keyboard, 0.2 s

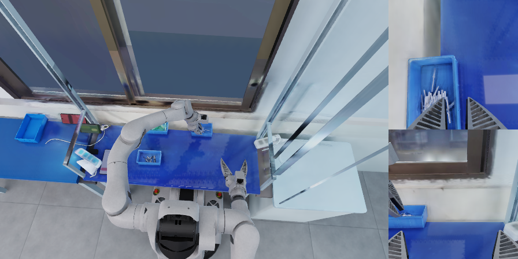R 234 1219 438, 3 39 92, 100 2 -4, 119. L 59 1333 681, 31 95 6, -9 9 -99, 27. Camera 1415, 1 89 46, 100 -1 0

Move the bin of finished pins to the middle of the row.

L> d7 w4 q2
